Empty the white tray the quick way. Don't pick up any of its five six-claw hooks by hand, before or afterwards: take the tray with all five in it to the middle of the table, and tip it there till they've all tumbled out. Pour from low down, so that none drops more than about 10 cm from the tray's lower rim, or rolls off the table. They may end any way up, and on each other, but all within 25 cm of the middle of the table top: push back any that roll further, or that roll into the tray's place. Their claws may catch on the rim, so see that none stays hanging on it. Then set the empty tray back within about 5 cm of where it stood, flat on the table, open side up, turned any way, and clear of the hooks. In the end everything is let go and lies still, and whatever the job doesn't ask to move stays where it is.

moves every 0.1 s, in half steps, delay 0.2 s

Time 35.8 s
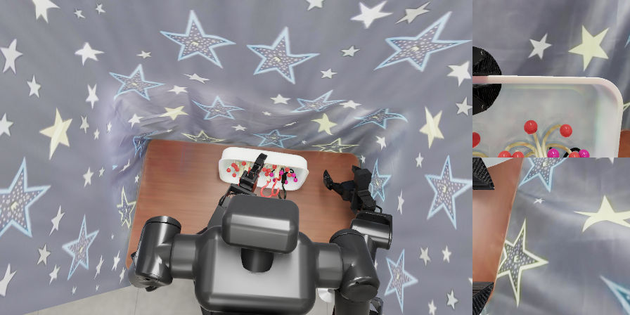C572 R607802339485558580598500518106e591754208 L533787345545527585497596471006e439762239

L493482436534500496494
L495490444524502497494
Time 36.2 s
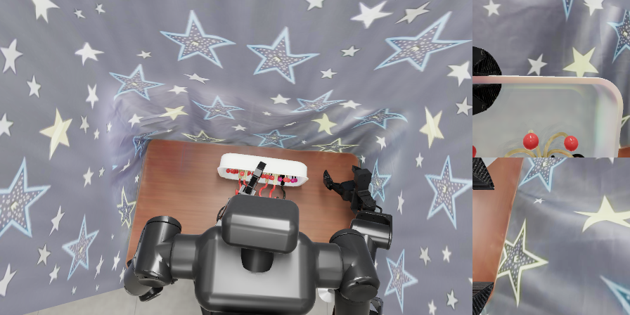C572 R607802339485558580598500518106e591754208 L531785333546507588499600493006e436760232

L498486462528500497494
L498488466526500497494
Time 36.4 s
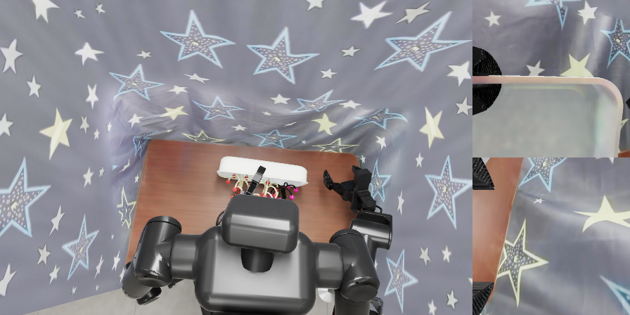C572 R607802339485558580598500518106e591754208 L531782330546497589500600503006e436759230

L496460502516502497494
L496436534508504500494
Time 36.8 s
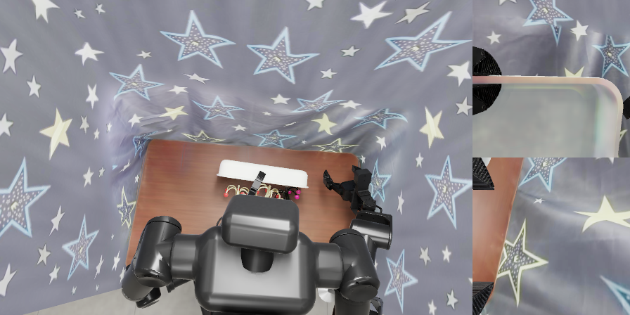C572 R607802339485558580598500518106e591754208 L530779328547489587501599512006e435759230

L492452534
L495468514
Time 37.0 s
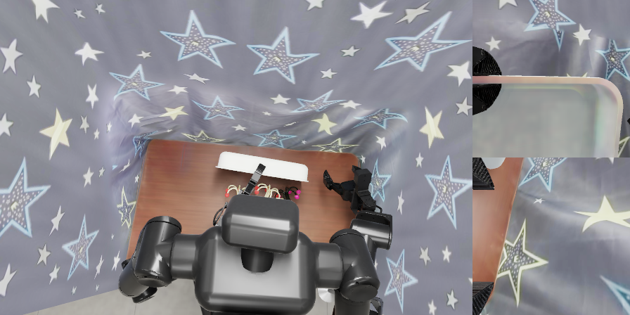C572 R607802339485558580598500518106e591754208 L529773334550494586501600507006e431758234

L502488502
L502490502
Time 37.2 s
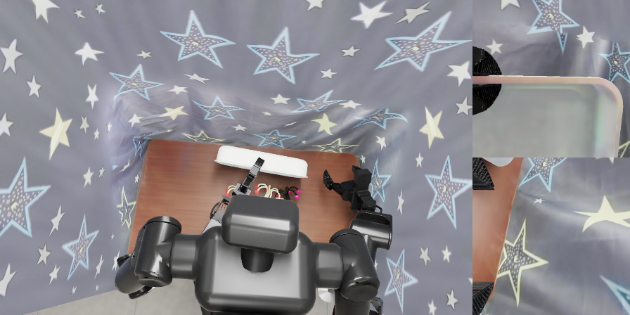C572 R607802339485558580598500518106e591754208 L529770336551493586501600507006e429758235

L500490500
L500492500
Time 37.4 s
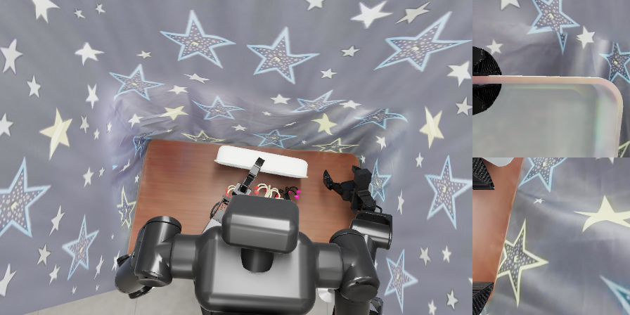C572 R607802339485558580598500518106e591754208 L529770336551493586501600507006e429758235

L500494502
L500496502
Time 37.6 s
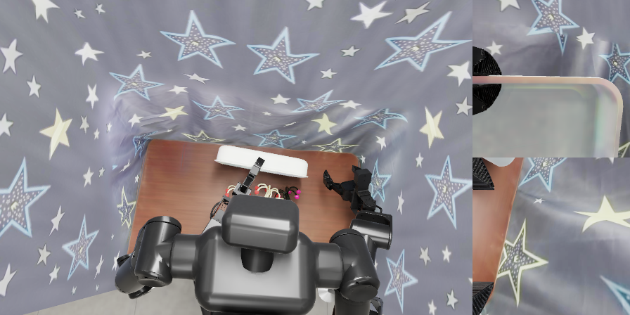C572 R607802339485558580598500518106e591754208 L529770336551492586501600508006e429758235

hold
hold
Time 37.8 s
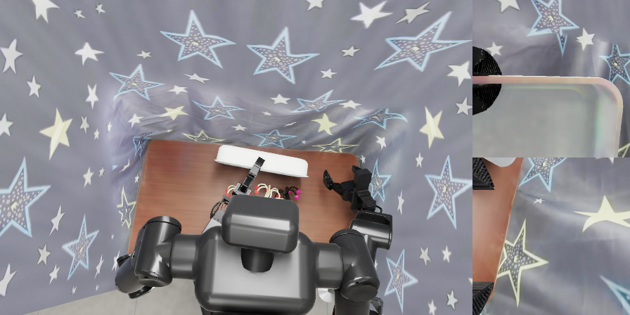C572 R607802339485558580598500518106e591754208 L529769336551492586502600509006e429758235

hold
L487472529488496503494
L475444557476494505494
L461430564476492503494
L459442558474492501494
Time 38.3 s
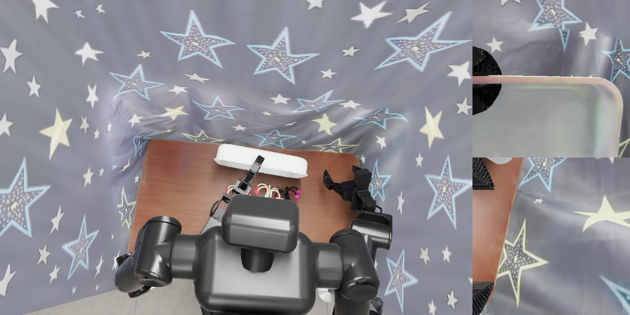C572 R607802339485558580598500518106e591754208 L527765341549502587499600498006e428758237

L456470542468494502494
L452482534466494504494
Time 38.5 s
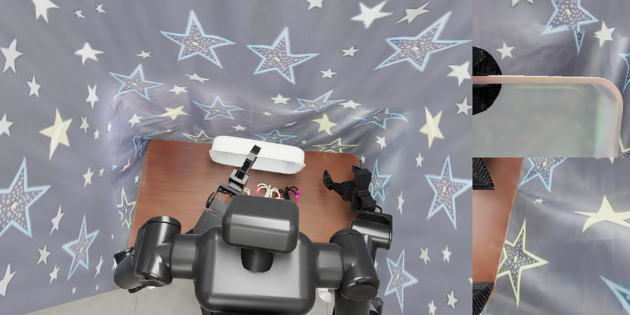C572 R607802339485558580598500518106e591754208 L523760347547513587498599487006e427758241

L449494527464494504494
L449492525466494504494
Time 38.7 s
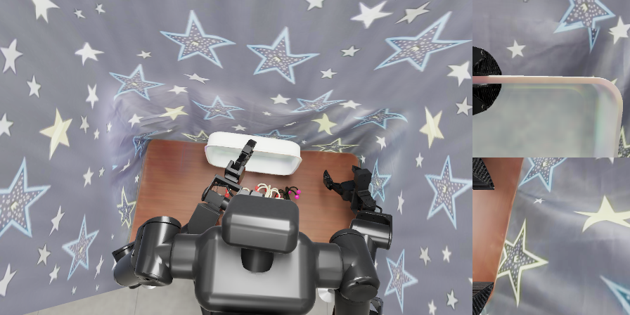C572 R607802339485558580598500518106e591754208 L519759349545522586497597477006e426758243

L445494521466494504494
L445494517466494502494
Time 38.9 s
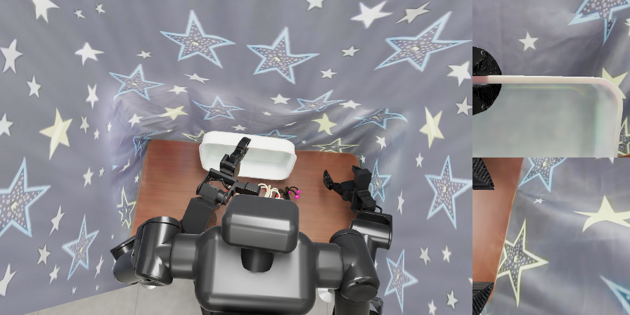C572 R607802339485558580598500518106e591754208 L514760351543535583496593463006e426758246

L442502507466494502494
L438508499466494504494
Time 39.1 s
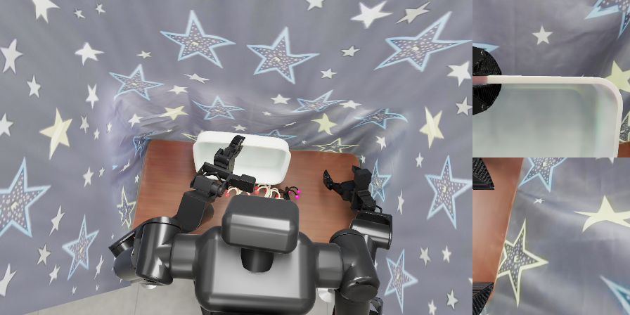C572 R607802339485558580598500518106e591754208 L509760353541547578496587450006e425757250

L439522487466496504494
L443528479470496501494
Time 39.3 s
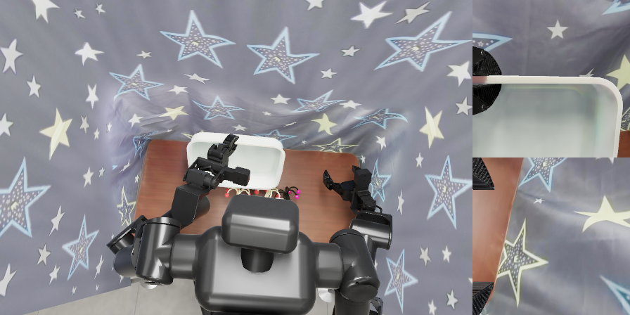C572 R607802339485558580598500518106e591754208 L503761352540557572496579439006e423757253

L444538471472496501494e475486479
L446544467474498501494e476484469
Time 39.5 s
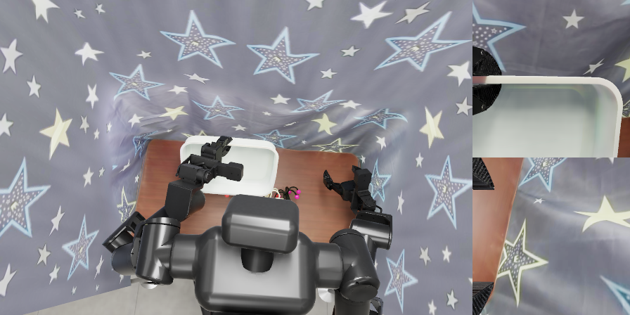C572 R607802339485558580598500518106e591754208 L498764351538566565496571430007e421755255

L448546465474498501494
L446544465474496503494
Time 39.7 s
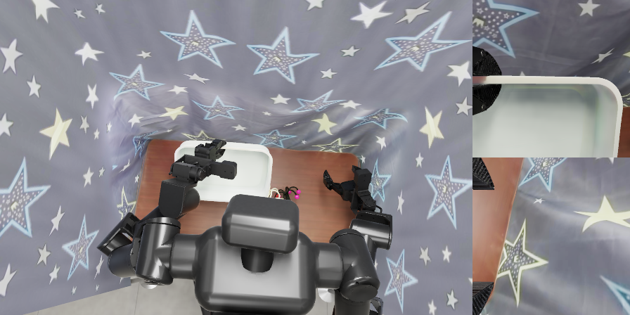C572 R607802339485558580598500518106e591754208 L492767348538572559496564424007e418754253

L446544465476498503494
L446544465476498501494
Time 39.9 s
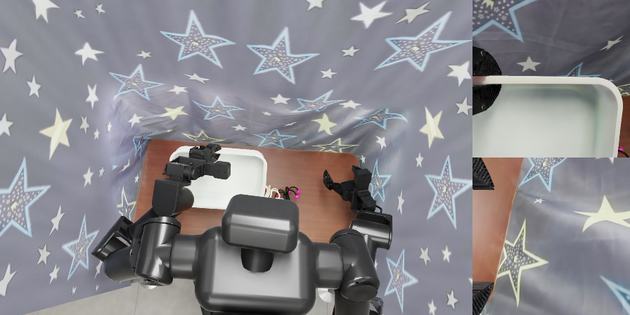C572 R607802339485558580598500518106e591754208 L486773343537578551497555417007e415751249

L444546465478498503494
L444548463478498503494
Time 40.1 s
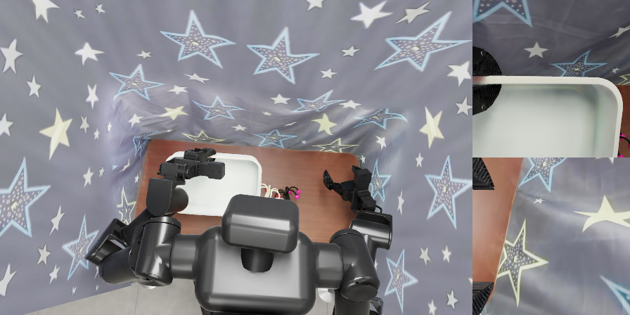C572 R607802339485558580598500518106e591754208 L481777340537582544497549413007e412749247

L446548461478498501494
L446548463480498501494
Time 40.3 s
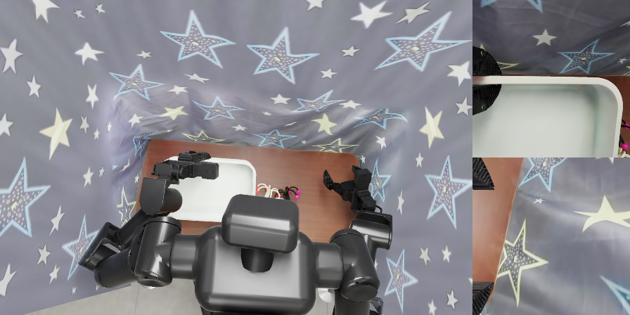C572 R607802339485558580598500518106e591754208 L478780337536584540497544410007e410747244

L446550463480498503494
L446550461480498503494
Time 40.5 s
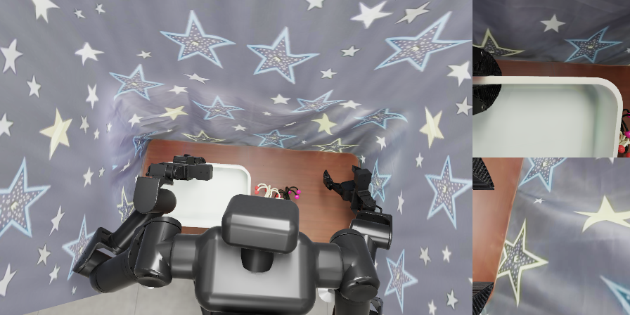C572 R607802339485558580598500518106e591754208 L473784334537587534497538408007e408744241

L450550458480498501494
L452554458480498501494
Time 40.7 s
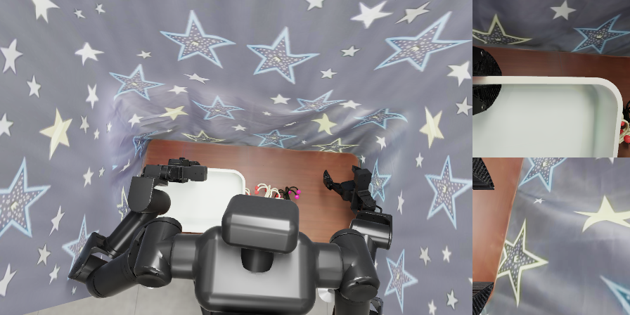C572 R607802339485558580598500518106e591754208 L467790330536589528497531405007e406742237

L452554458480498503494
L454554458482498503494
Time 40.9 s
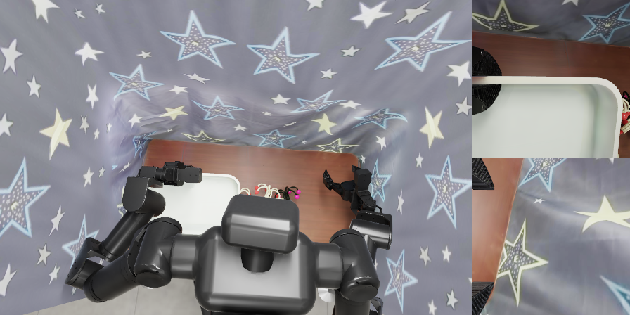C572 R607802339485558580598500518106e591754208 L463793327536590524497526404007e406740234

L456554458482500501494
L456554456482500501494
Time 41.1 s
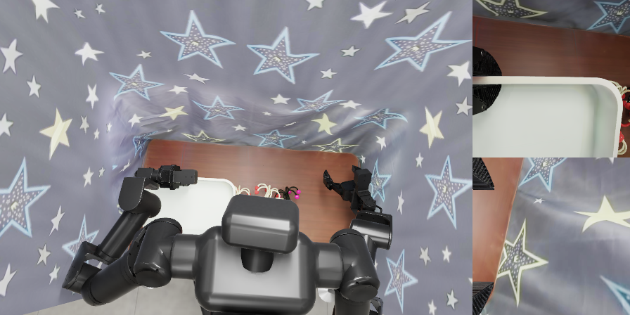C572 R607802339485558580598500518106e591754208 L459798323535592519498521402007e405739232

L458556458482498501494
L462560458482498501494
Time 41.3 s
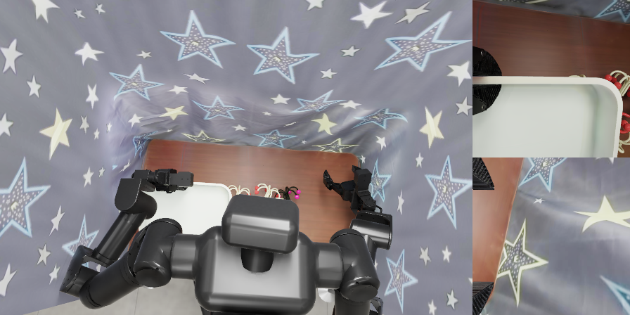C572 R607802339485558580598500518106e591754208 L455803320535593514497516401007e405737230

L462558460484500501494
L470562461482500501494
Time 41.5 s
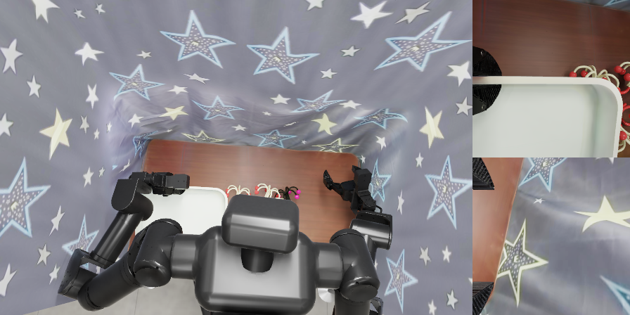C572 R607802339485558580598500518106e591754208 L450810315534594508498509400007e404736229

L474568463480498501494
L480566467482500499494
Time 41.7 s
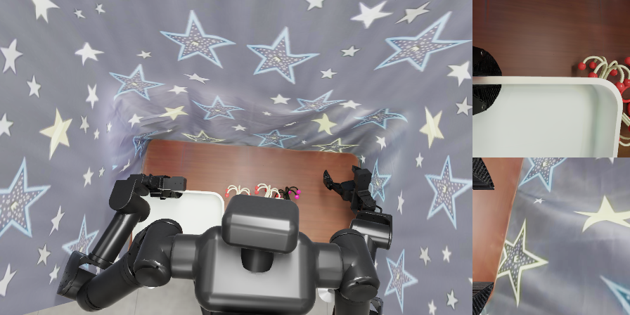C572 R607802339485558580598500518106e591754208 L447816312534594503498504400007e404736229

L485566473484500499494
L487570477482498501494
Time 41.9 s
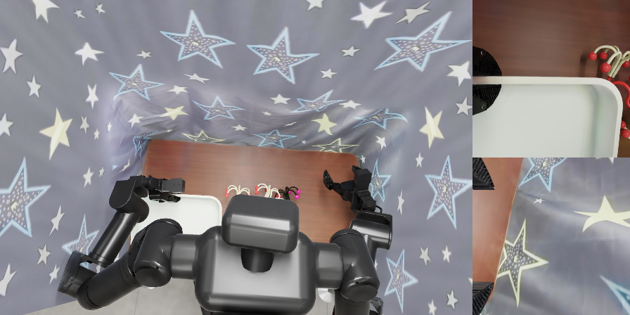C572 R607802339485558580598500518106e591754208 L446821310534594499498499400007e404737231

L491566480484498501494
L495560486488498499494
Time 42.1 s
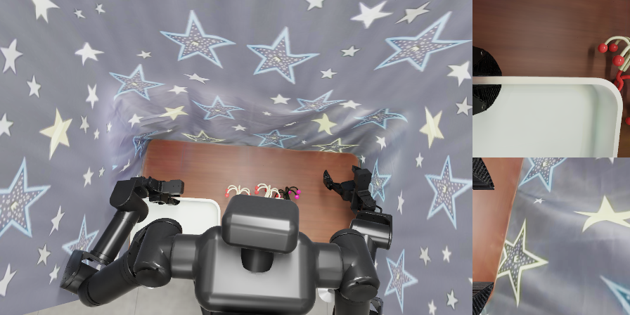C572 R607802339485558580598500518106e591754208 L444828307534594494498494400007e404738233

L500558490492498498494
L500548494494500500494
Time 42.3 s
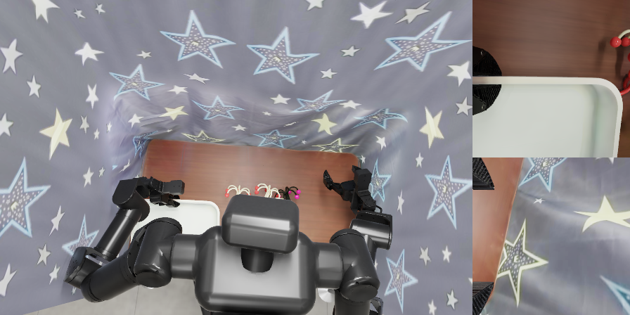C572 R607802339485558580598500518106e591754208 L443836306534593490499489401007e406741236

L500538494
L500522494496500500530
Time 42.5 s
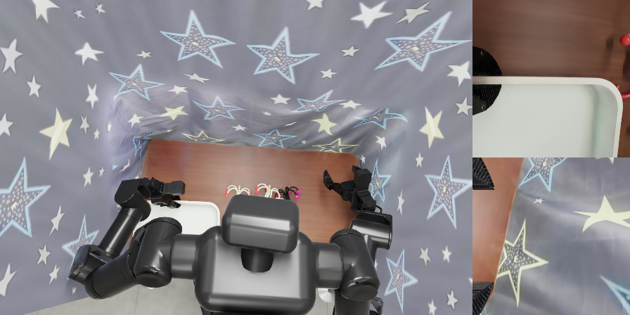C572 R607802339485558580598500518106e591754208 L443840306534593489499488401007e407742237

L500510490496500498530
L500502492498500498524
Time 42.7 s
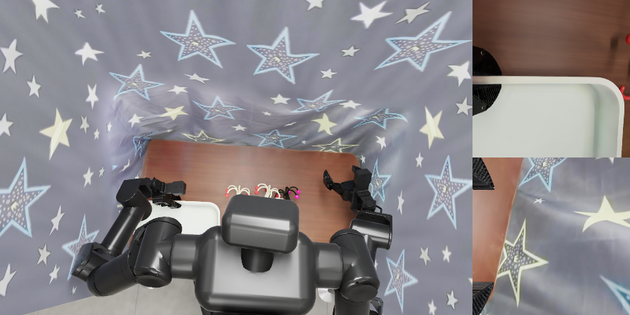C572 R607802339485558580598500518106e591754208 L443843306534593488499488401009e408744239

L496502492498498500509
L496502492
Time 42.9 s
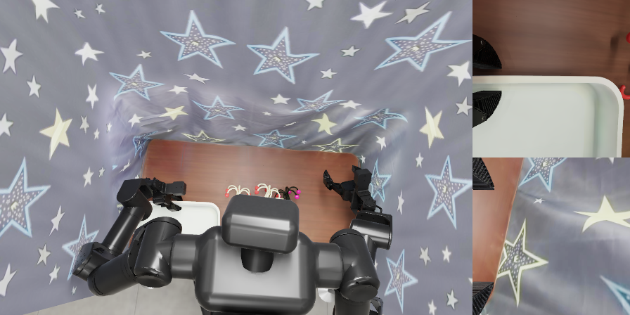C572 R607802339485558580598500518106e591754208 L444844306534593488498488401031e408744239

L498502492
L500502494
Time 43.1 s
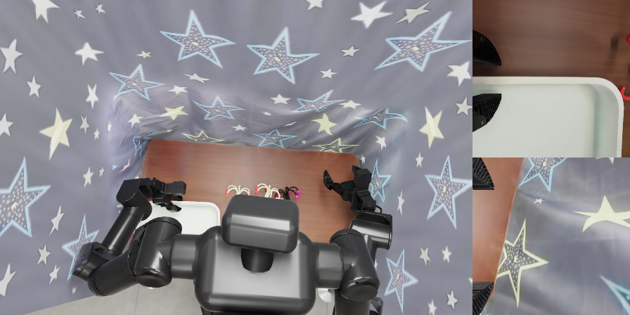C572 R607802339485558580598500518106e591754208 L443844306534593488499488401036e408744239

L500502496
L498474500
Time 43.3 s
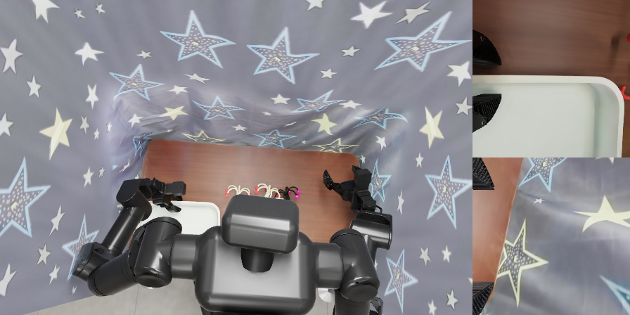C572 R607802339485558580598500518106e591754208 L443844306534593488499487401036e408744239

L500446504
L499422510
L500412508
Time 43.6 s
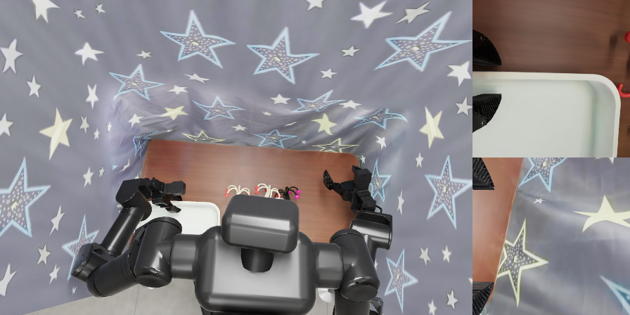C572 R607802339485558580598500518106e591754208 L443840305535593487499486401036e407743238

L498406504
L500404502
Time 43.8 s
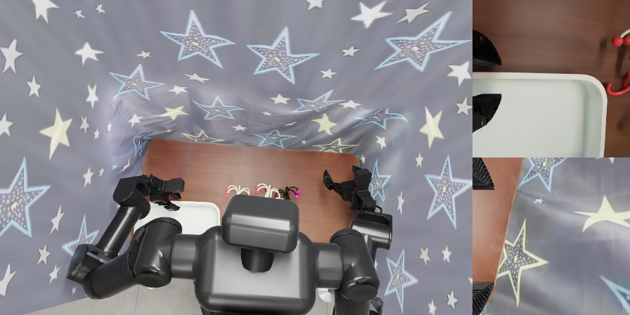C572 R607802339485558580598500518106e591754208 L443832306535593487499486401036e405740237

L498444502
L500484504
